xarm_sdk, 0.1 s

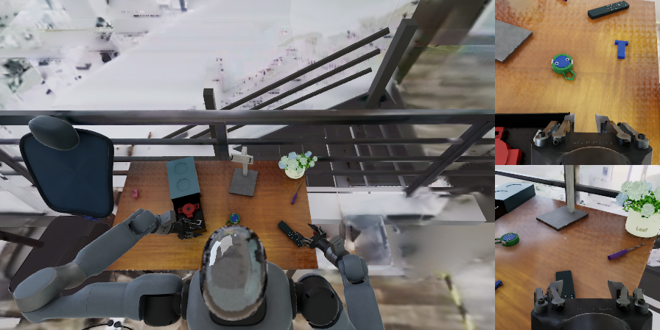R 325 -274 97, 70 44 -56, 53 -85 -1, 67. L 323 196 82, 14 -61 -78, -97 -22 0, 31. Camera -94 -32 1268, 55 1 -84, -1 -100 -1
right.set_servo_cartesian([324.6, -273.7, 97.3, -179.1, -56.2, 31.0])
right.set_gripper_position(550)
left.set_servo_cartesian([322.8, 196.2, 82.2, 179.9, -38.5, -76.9])
left.set_gripper_position(256)

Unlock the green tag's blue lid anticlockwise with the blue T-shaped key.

right.set_servo_cartesian([335.1, -249.4, 90.6, -179.6, -56.6, 37.5])
right.set_gripper_position(546)
left.set_servo_cartesian([312.1, 161.7, 78.2, 179.0, -44.0, -77.9])
left.set_gripper_position(264)
